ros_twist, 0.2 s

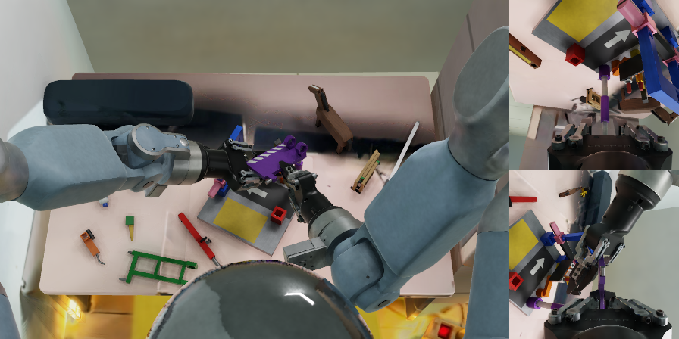R 486 -95 209, 83 26 -49, 49 9 87, 7. L 515 -92 144, 13 -80 -58, 99 17 -1, 32. Camera 5 8 1215, 43 -5 -90, -11 -99 0

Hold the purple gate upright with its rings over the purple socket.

right_twist: {linear: {x: 0.000, y: 0.000, z: 0.000}, angular: {x: 0.00, y: 0.00, z: 0.00}}
right_gripper: {position: 0.000}
left_twist: {linear: {x: -0.002, y: -0.001, z: 0.002}, angular: {x: 0.00, y: 0.00, z: 0.00}}
left_gripper: {position: 0.031}
